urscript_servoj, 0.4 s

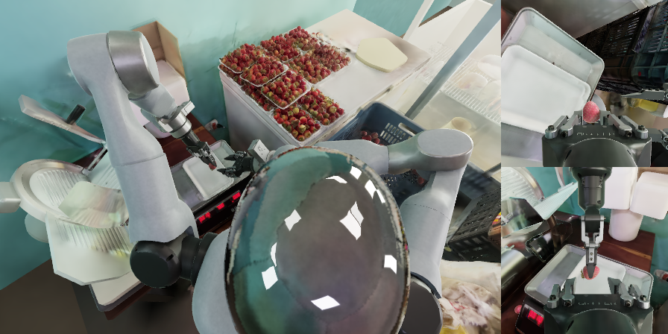R joints -152 -73 100 112 96 -18 15, 360 237 287, 18 78 -60, 97 -23 0, 52. L joints 109 70 -7 -98 -134 27 57, 372 283 253, -11 -49 -86, -19 -84 50, 27. Camera -56 36 1045, 49 11 -87, 22 -98 0
servoj([-2.6521, -1.2704, 1.7464, 1.9565, 1.6837, -0.3072, 0.2705]) # right
rq_move(124) # right
servoj([1.9106, 1.2275, -0.1140, -1.7142, -2.3323, 0.4702, 0.9981]) # left
rq_move(187) # left

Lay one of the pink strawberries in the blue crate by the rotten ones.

servoj([-2.7142, -1.3889, 1.7265, 1.8283, 1.6541, -0.2858, 0.2655]) # right
rq_move(141) # right
rq_move(190) # left
